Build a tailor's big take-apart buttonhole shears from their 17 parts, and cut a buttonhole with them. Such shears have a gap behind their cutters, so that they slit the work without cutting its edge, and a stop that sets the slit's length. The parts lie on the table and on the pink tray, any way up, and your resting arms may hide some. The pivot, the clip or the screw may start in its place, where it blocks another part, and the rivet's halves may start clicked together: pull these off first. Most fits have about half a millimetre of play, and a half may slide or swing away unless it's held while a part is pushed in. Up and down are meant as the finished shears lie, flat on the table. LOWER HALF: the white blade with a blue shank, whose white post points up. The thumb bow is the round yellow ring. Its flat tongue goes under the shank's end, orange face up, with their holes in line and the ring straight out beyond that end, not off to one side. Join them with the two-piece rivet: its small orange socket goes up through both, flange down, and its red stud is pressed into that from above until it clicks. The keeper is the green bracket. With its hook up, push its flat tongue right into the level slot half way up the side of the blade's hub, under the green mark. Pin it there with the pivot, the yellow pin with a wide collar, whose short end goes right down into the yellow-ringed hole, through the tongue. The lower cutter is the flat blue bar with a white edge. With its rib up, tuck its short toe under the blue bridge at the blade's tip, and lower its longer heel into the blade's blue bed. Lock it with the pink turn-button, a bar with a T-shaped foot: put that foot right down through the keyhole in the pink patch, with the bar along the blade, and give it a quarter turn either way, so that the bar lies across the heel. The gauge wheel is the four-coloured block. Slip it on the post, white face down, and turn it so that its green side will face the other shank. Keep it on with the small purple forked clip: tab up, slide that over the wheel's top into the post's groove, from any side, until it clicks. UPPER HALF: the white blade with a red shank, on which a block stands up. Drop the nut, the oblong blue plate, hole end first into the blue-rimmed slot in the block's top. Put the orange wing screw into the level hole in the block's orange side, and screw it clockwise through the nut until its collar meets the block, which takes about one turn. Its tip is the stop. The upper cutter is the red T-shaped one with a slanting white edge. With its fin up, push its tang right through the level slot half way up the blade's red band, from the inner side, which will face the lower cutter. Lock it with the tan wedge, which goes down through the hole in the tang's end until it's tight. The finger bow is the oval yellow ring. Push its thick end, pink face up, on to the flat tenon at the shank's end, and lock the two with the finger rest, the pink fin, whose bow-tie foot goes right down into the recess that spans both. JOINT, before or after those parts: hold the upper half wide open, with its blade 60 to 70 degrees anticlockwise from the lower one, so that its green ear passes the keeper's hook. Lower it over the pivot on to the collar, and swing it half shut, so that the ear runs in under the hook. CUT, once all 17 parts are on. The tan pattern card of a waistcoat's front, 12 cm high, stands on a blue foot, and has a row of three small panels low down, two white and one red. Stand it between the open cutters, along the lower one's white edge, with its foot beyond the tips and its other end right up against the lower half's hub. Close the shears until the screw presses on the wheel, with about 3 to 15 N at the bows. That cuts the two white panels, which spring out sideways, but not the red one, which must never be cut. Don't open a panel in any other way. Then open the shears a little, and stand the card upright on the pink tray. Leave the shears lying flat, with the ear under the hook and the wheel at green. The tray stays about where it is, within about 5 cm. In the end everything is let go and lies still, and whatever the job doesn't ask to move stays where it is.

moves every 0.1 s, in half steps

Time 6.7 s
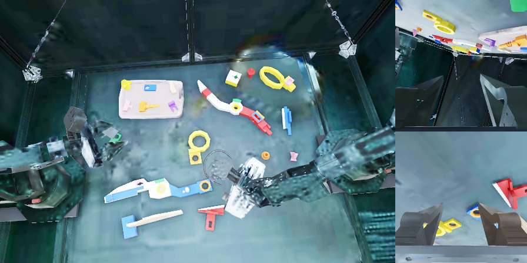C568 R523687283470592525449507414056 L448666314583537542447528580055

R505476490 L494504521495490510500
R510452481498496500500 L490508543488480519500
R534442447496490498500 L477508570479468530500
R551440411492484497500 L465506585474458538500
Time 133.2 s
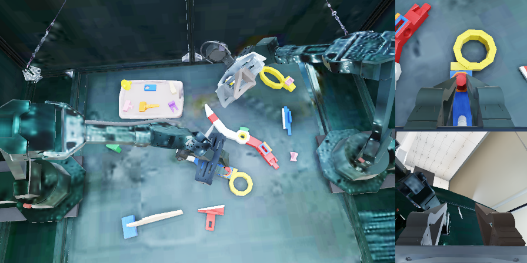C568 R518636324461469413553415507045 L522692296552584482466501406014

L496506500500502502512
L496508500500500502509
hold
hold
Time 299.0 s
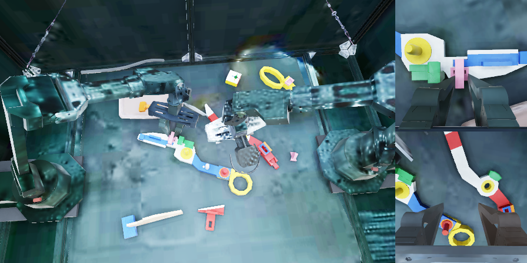C568 R524677319499600503597500525055 L479694324488594467405498531019

R546480545498522502500 L506480505
R539482546498522502500 L506480505
R539484554496524502500 L504478504
R544482565496526502500 L504478504
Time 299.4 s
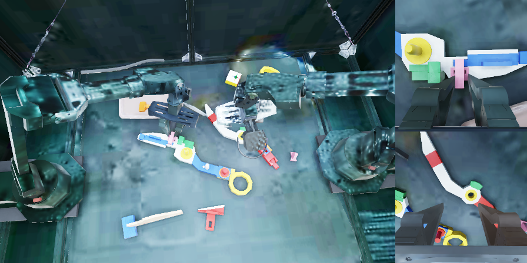C568 R531674328499600502599500514055 L479693324488594467405499531019

R537486552498522500500 L506480505
R529490553498520500500 L506480505
R524492559498520502500 L504478504
R524492575498524502500 L504480502
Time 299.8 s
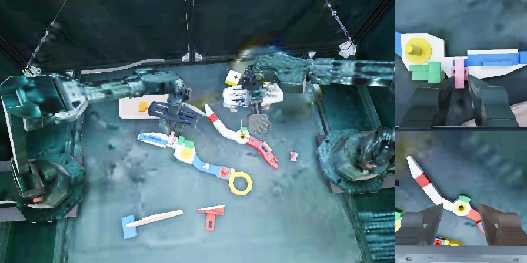C568 R536673339500600502600500503055 L479693324488594467405499531019

R516492560498520502500 L506480505
R506494559498520502500 L504478504
R499500566498522502500 L504478504
R498502580498524502500 L506480505
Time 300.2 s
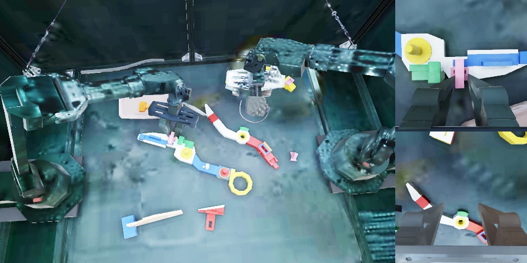C568 R538672351500600502600500492055 L479693324488594467405499531019

R499502564498520502500 L504480502
R492504561498518502500 L504480502
R485506567498518502500 L504480502
R482508579498522502500 L504480502
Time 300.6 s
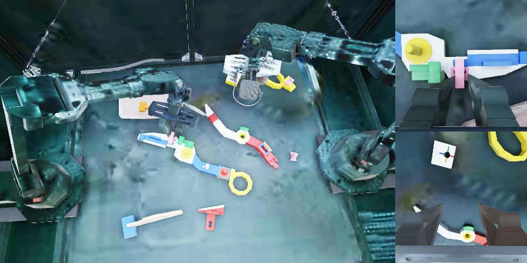C568 R537674363501600502598499482055 L479693324488594467405499531019

R487506563498518504500 L504480502
R480508560498518504500 L502486502
R471512563500518504500 L502492502
R466514573500520502500
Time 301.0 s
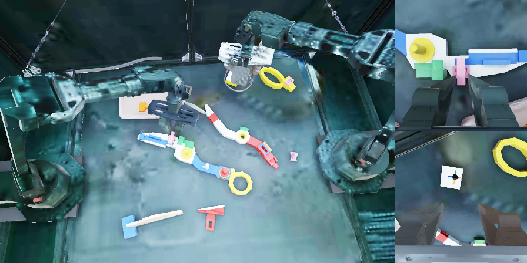C568 R534676374501600501597499474055 L480691325490594468405500531019

R476510556500518502500
R477512552500516504500
R473514547500514504500
R473514547500514504500
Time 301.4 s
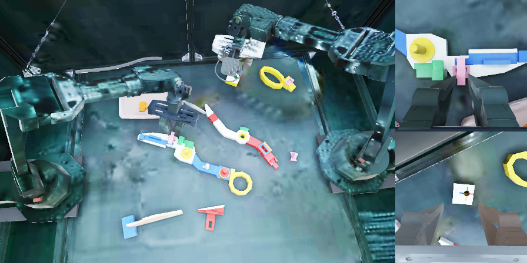C568 R530680383501600501595499468055 L480691325490594468405500531019

R476508540500514504500
R481504532500512504500
R481506524500510504500
R484504518500508504500
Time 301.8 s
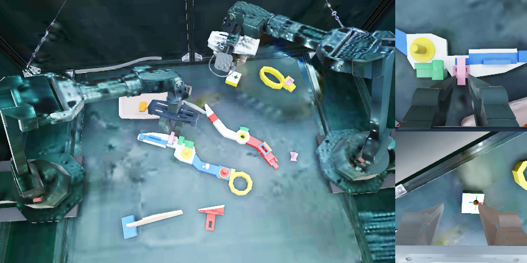C568 R528682388501600501593499464055 L480691325490594468405500530019

R487506513500508504500
R489504513500508504500
R491502513500508504500
R488502515500508504500
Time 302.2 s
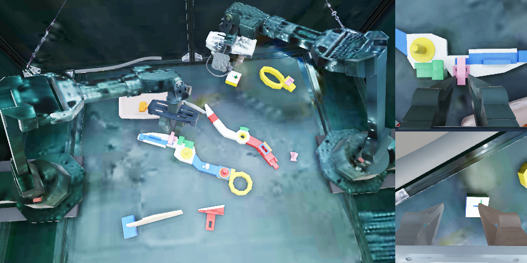C568 R526685389502600501593499463055 L480691325490594468405500530019

R491500511500506504500
R493496507500506504500
R495492506500506504500
R495492506500506504500
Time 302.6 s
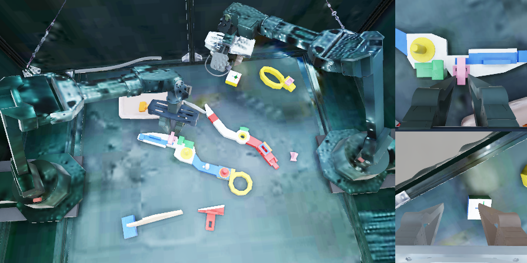C568 R525686390502600501593498462055 L480691325490594468405500530019

R496490504500506504500
R496490504500506504500
R496490504501506506500
R496490504501506506500
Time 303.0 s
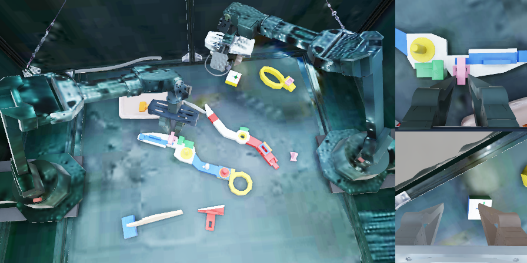C568 R525686391502600501593499462055 L480691325490594468405500530019

R498492502500506504500
R500492500500506504500
R500490500500506504500
R498490500500506504500
R500492500
R500492500
R500492500
R507494489
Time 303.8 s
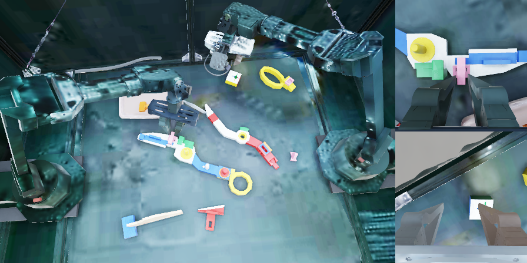C568 R525686390501600501592499461055 L480691325490594468405500530019

R515496475
R520496466
R522494464
R520502464
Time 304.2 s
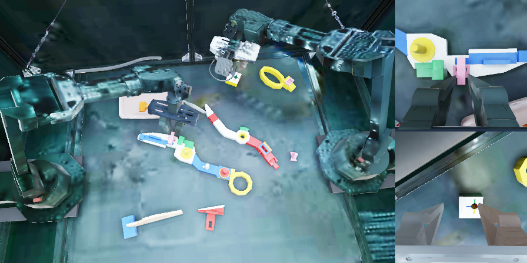C568 R529688387501600500591499459055 L480691325490594468405500530019

R513508467
R509508471
R502502476
R498502484
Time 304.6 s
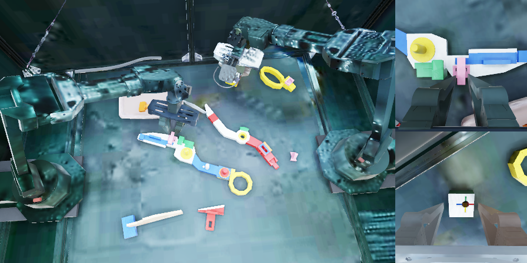C568 R532691382501600501591499459055 L480691325490594468405500530019

R497504490
R495506489
R497508492
R497510492
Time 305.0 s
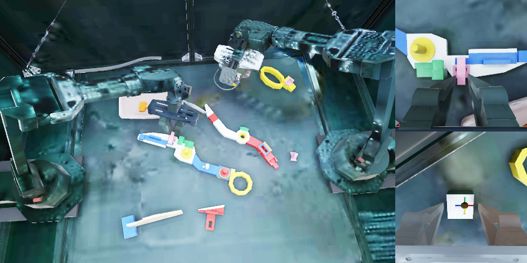C568 R532693382500600501591500459055 L480691325490594468405500530019

R497510490
R497506492
R495502491
R495500491
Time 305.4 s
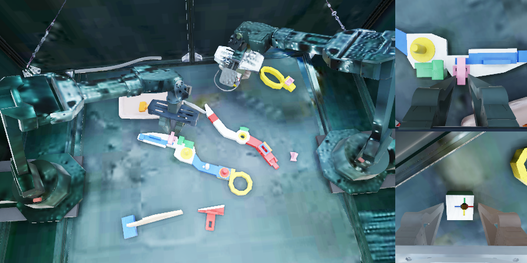C568 R532694382500600501591501459055 L480691325490594468405500530019

R495500491
R495500491
R495500491
R495500491
R495500491
R495500491
R495500491
R497500492
R498500496
hold
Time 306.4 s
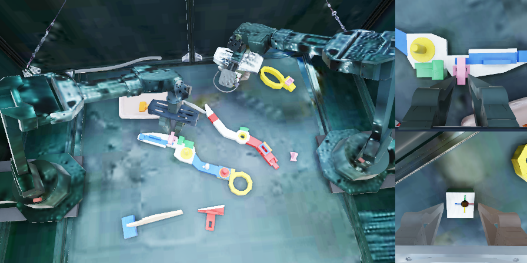C568 R532694381500600501591501460055 L480691325490594468405500530019

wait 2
R500506500
R500514500
R500518500
R502518500
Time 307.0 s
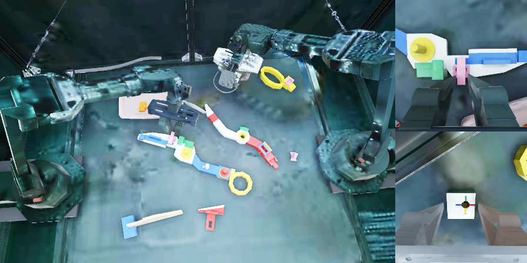C568 R532695381499600502591502460055 L480691325490594468405500530019

R502520498
R502522498
R502526498
R502520498
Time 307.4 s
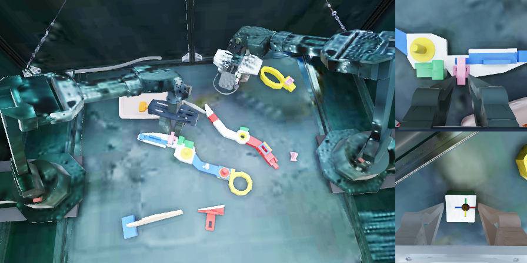C568 R532697381499600502591502460055 L480691325490594468405500530019

R502514498
R502512498
R502512498
R502512498
R502510498
R500510500
R502508500
R500508500
R502508500
R500506500
R500508500
R500506500
R502508498
R502508498
R500504500
R500506500
R500506500
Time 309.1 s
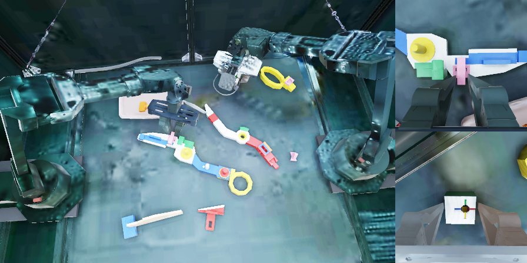C568 R532698381499600502591501460055 L480691325490594468405500530019

R502506498
R502504500
hold
R500504500
R500504500
R500504500
R500504500
R502506500
R502506502
R502504504500498500476
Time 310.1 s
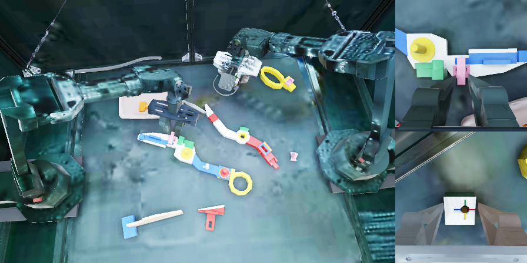C568 R532699381500600501591501459055 L480691325490594468405500530019

R502502504500498500476
R502502504500500500486
R502502504500500500489
R502502504500500500489
R502502504500500500489
R502502504
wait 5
R498474496496502500490 L500474500
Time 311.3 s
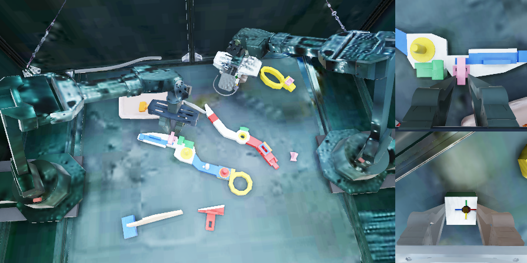C568 R532699381500600501591500460043 L480691325490594468405500530019

R497448492494504501490 L500450500
R485430450468520501490 L486416495504502502500
R473418413445536502490 L475398491506504503500
R462416379430546499490 L432420477513508509536
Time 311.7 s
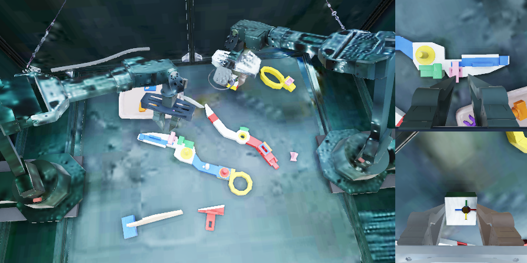C568 R530690370500597478584488448043 L475678324488595470405497531025

R460426365422546494490 L397450463521510514536
R458436357419544488490 L375476449530514521523
R459442353417540483490 L371486445538516524505
R457442351417534481490 L387486442546518525500
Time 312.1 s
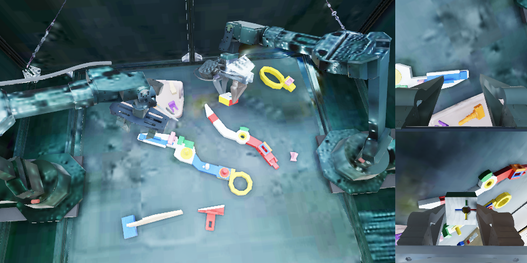C568 R524682349496580440566457439043 L457671317478596486407483534054

R455442351418530479490 L401484444552518523500
R459444349418526477490 L437476445558518518500
R463446347416524473490 L467472448563518513500
R463448347416520473490 L511464449566520507500
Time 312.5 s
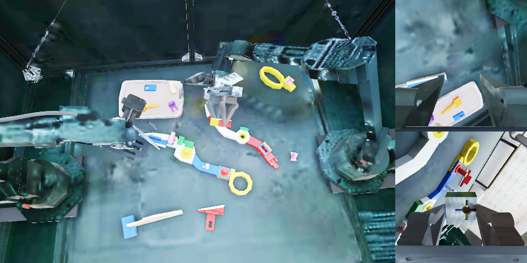C568 R515672321489538408544419461043 L445665305470591527412462530054

R463446349416516471490 L543458450566520501500
R465448354422512474490 L582452450563518492500
R468450358426510476490 L609450453562516486500
R478460383446506482490 L625452457556514484500
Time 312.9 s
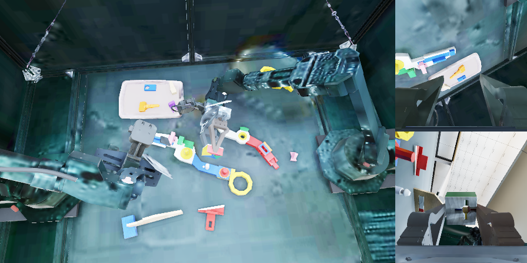C568 R508665297483497401528404498043 L459656296480577560412459523054

R483468410463504488490 L631456457550514481500
R493478451481502494490 L635462460542512480500
R498486480490502499490 L639464460538512478500
R503492494 L641470462534510477500
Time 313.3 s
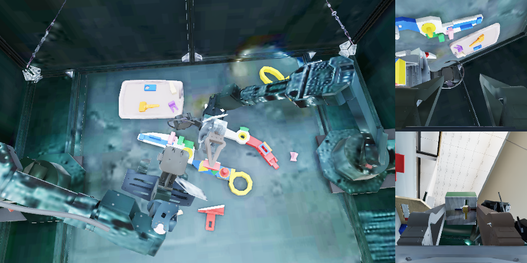C568 R506663288482487403524403509043 L482648289494562578408467520054

R504492498 L643474462533510477500
R504494498 L634486468528510479500
R504492498 L626496471526510479500
R504492496 L584522481517506488500
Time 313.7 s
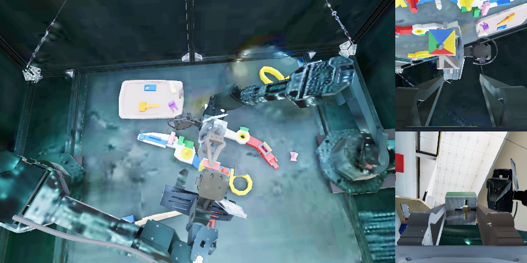C568 R506663288482486403524403509043 L503646284506550586405477520054

R504492498 L545546489511504493500
R504494498 L521556494506502499500
R504494498 L511558495
R504492498 L504542496
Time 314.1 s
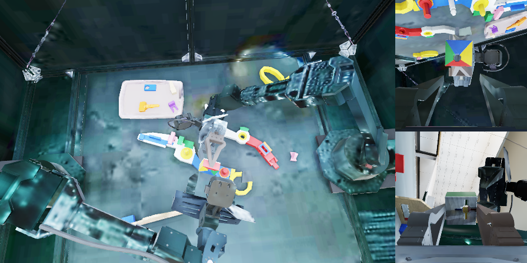C568 R506663288481486403524403509043 L507653283508549587404479520054

R504492498 L502526498
R504492498 L502514498
R504492498 L502512498
R504492498 L500514498
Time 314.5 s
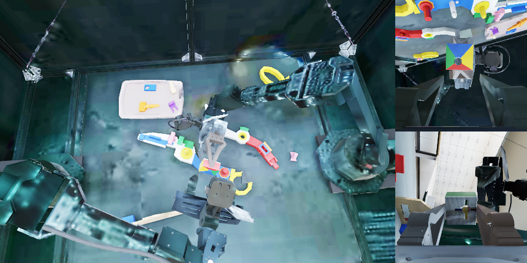C568 R506663288481486403524403509043 L508654283508548587404479520054

R502492500 L500512498
R504492498 L500508496
R504492498 L500506496
R502492500 L500506496
R502492500 L500506496
R504492498 L500506496
R504492498 L500506496
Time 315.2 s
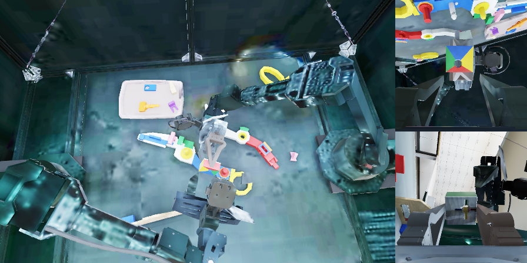C568 R507663288481486403524403509043 L508655283508548588405478520054

R502492500 L500504498
R502490500
R504492498
R504492498
R504492498
R502490498
R502492498 L502510516500500498500
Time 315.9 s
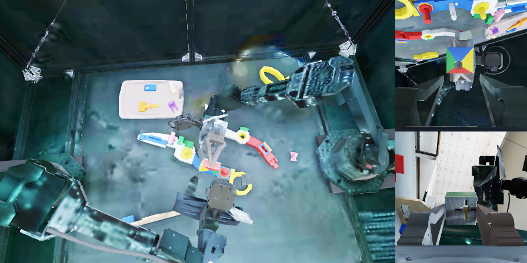C568 R507663288481486403524403510043 L507656283508547588405478520054

R502492498 L504520524
R502492500 L505518527498502498500
R502492500 L505514533
R502492500 L505510533
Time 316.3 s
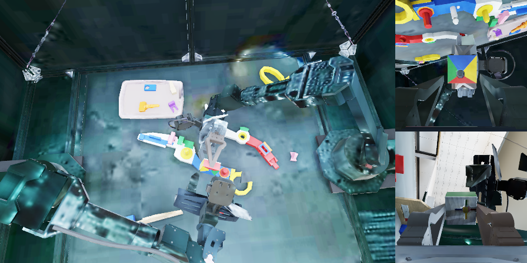C568 R507663288482486403524403510043 L508660286509547588405478522054

R502492498 L503506530
R502494498 L502502524
R502494500 L502500522
R500494500 L502500522
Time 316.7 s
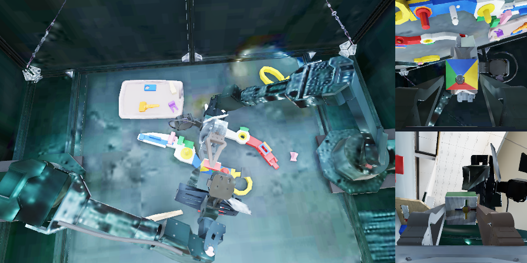C568 R507663288482485403524403510043 L509662289509547588405477522054

R500492500 L502500522
R500492500 L504500524
R500492500 L502498518
R500494500 L501494514
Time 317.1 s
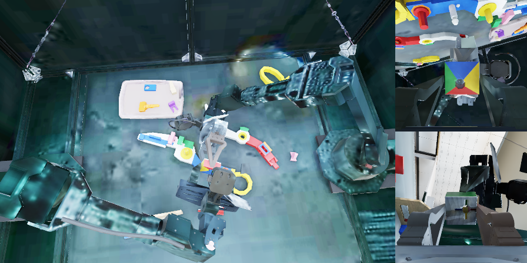C568 R507663288482485403524403510043 L509663291509547588405478522054

R500492500 L499494510
R500494500 L501492508
R500494500 L501492510
R500496500 L501492508
R500496500 L501492510
L501492510
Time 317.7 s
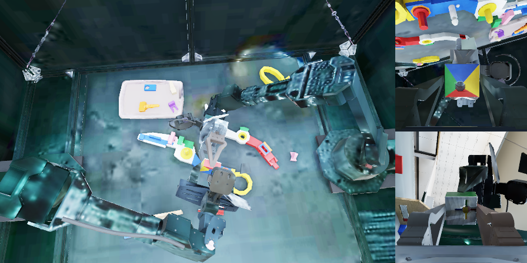C568 R507662288482485403524403510043 L509663291509547588405477522054

L501492508
L501492506
L500492504
L500492502
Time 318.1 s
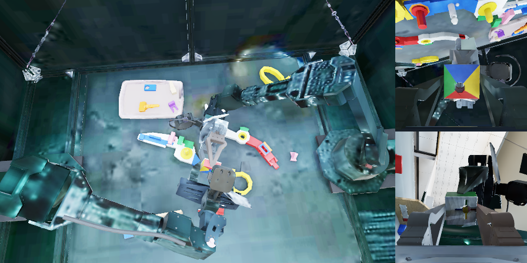C568 R507662288482485403524404510043 L509663292509547588405478522054

L500492502
L500492502
L500492502
L500492502
L500492502
L500494500
L500496500
hold
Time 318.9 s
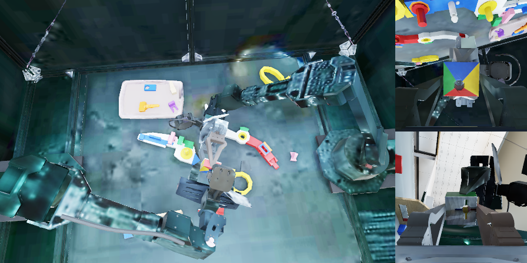C568 R507662288482485403524404510043 L509662292509547588405478522054

hold
hold
L500500500500500498478
L500500500500500498478
L500500500500502500487
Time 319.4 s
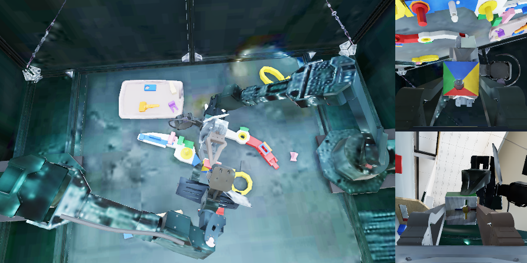C568 R507662288482485403524404510043 L509662292509547588405479522045

L500500500500500500488
L500500500500500500488
L500500500500500500488
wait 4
R500500498
R500498496
R500496496500500500514
R500498498500500500513
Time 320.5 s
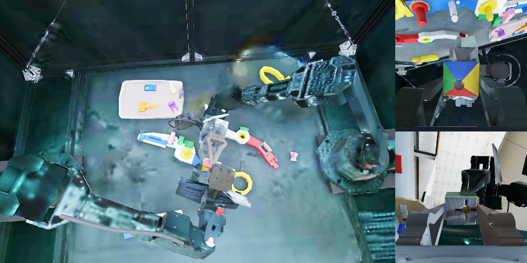C568 R507662288482485403524404510045 L509662292510547587405479522045

R500498498500500500510
hold
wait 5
R502504520
R506508543
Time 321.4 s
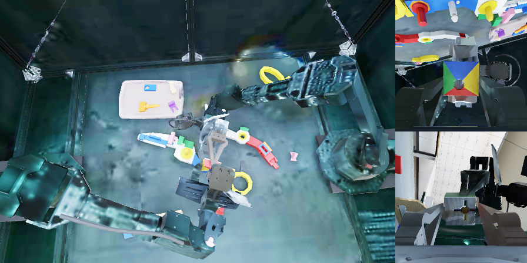C568 R508661288482485403525404510055 L509662292510547587405479522045

R518506564
R524506579
R554486564
R580466544502502498500
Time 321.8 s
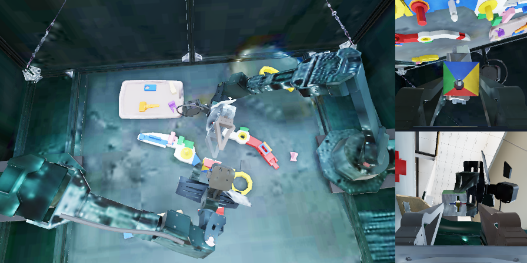C568 R514660299482485403524404510055 L509662292509547588405479522045

R600450520 L500506498485492492490
R610444509 L500512500467482487490
R607464495 L503516506444466474490
R604484487 L503518512429452465490
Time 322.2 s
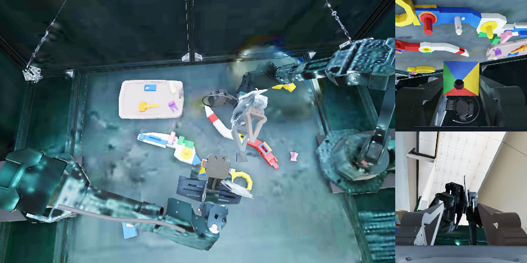C568 R532651299482486403526404509055 L508666292503565576401491511045

R576510488 L503524512420438456490
R553524491 L503526510418430453490
R526522497 L505528507419420449490
R512514501 L506528505421414450490
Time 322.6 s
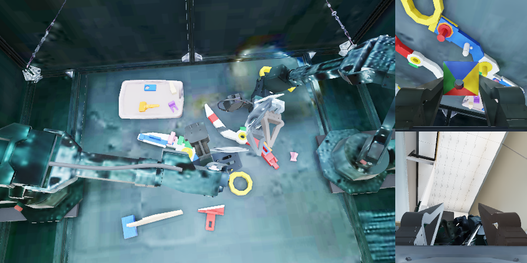C568 R541652297482486403526404509055 L508670296501593536408515463045

R504510504 L504534504425410450490
R502508504 L504536504427408450490
R502508504 L506538503432408453490
R499508506 L506542505436410457490
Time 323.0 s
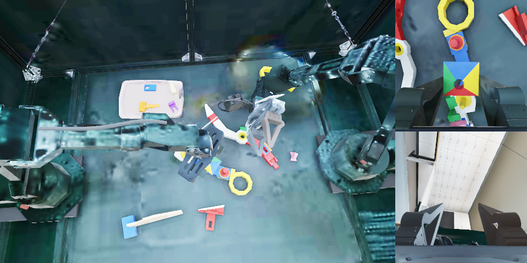C568 R541652297482486403526404509055 L508677298520598500449510414045

R499508506 L504548500455436471490
R502508504 L502554500474462483490
R502508504 L501540494487482493490
R500508504 L501522494494492497490
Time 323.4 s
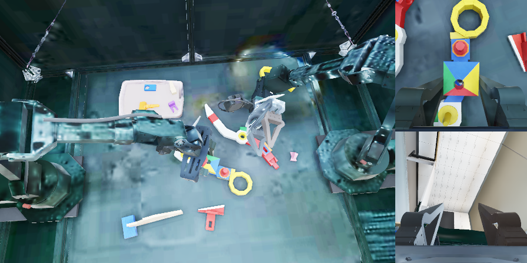C568 R541652297482486403526404509055 L508683298532594491470501405045

R499508506 L500516498
R499508506 L500514498
R499508506 L498512498
R500508504 L498512498
R500508504 L498514498
R500508504 L500514498
R502506504 L500514498
R502506504 L498512498
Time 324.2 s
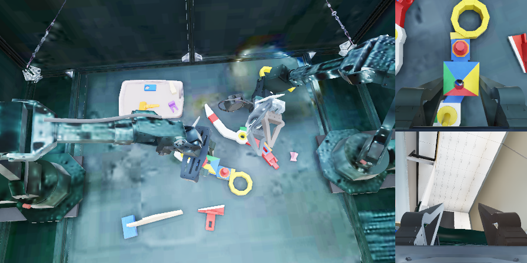C568 R541652297482486403525404509055 L508683298533594491471501404045

R500506504 L498512498
R500506504 L498512498
R500506504 L498512498
R500506504 L498512498
R500506504 L498512498
R500506502 L498514498
R500506502 L498512498
R500506502 L498512498
R500504500 L498512498
R500504500 L498512498
R500504500 L498512498
R500504500 L500512498
R500504500 L498512498
R500504500 L498512498
L498512498
R500504500 L498512500
L500510498
